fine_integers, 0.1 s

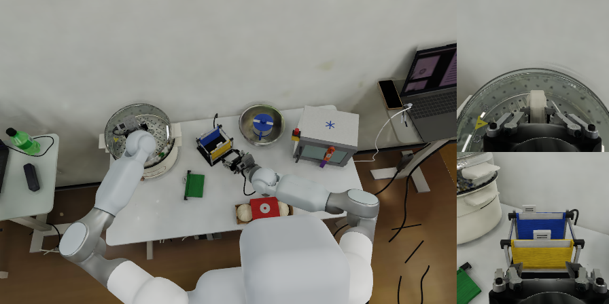R 625 20 114, 72 41 -57, 50 -87 1, 65. L 733 404 279, 69 30 -66, 38 -93 -2, 22. Camera 14 57 1409, 43 -3 -90, -11 -99 -2
62511,1991,11363,-25026,-6707,-13195,6527,73324,40390,27899,-26620,-5095,-12003,2245

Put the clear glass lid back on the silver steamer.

62512,2005,11377,-25035,-6706,-13188,6540,73434,40315,26837,-26960,-5166,-11410,0
